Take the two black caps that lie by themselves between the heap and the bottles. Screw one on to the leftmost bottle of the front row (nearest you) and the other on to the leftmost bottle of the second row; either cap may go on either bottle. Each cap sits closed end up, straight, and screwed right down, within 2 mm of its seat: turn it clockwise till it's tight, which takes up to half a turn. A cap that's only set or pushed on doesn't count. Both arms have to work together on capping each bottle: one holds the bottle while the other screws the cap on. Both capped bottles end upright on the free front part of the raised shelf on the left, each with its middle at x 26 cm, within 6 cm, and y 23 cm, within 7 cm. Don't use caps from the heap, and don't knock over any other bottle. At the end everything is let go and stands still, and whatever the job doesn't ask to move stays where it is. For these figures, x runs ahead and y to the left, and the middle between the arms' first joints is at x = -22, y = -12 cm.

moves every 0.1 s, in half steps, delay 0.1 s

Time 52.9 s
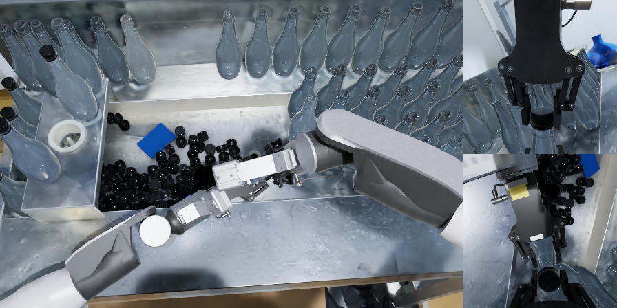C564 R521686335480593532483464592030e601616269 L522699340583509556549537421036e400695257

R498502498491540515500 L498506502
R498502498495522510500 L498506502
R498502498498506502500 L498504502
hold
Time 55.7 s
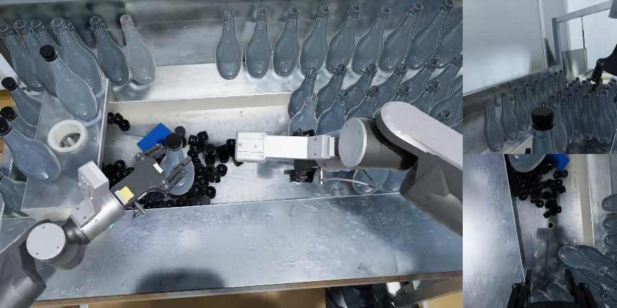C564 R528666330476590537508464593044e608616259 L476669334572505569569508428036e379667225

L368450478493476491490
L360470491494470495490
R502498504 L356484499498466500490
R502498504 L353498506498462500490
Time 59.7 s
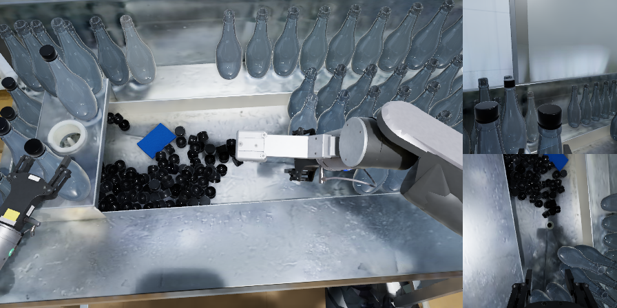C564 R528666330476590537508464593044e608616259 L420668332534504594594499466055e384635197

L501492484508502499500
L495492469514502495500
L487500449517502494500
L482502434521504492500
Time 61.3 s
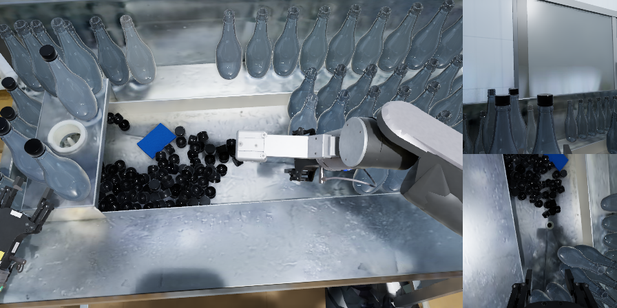C564 R528666330476590537508464593044e608616259 L415668317535484592593500464055e387633192

L502496500
hold
hold
hold
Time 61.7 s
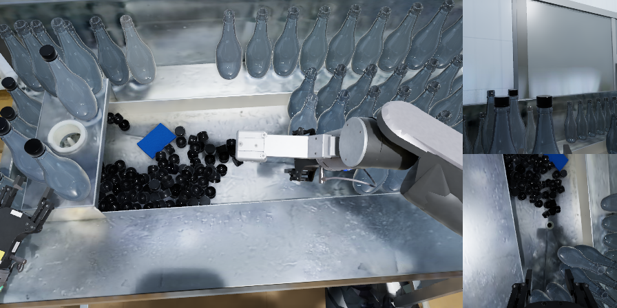C564 R528666330476590537508464593044e608616259 L415668317535484592593500464055e387633192

hold
hold
hold
hold
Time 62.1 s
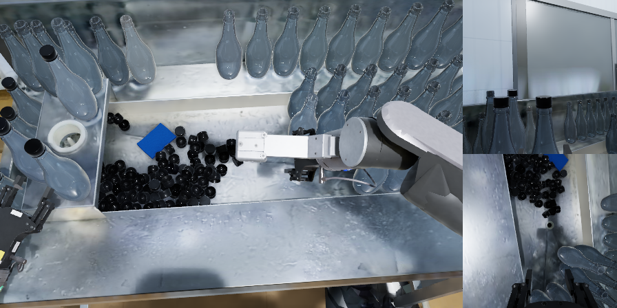C564 R528666330476590537508464593044e608616259 L415668317535484592593500464055e387633192

hold
hold
hold
hold
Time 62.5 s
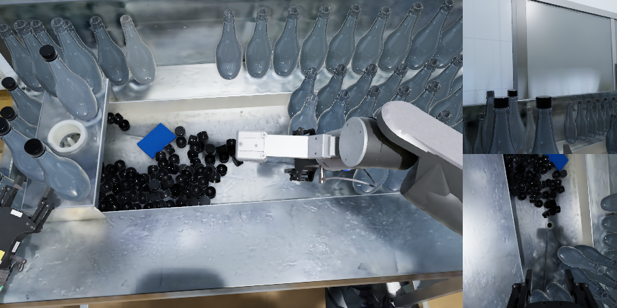C564 R528666330476590537508464593044e608616259 L415668317535484592593500464055e387633192

done
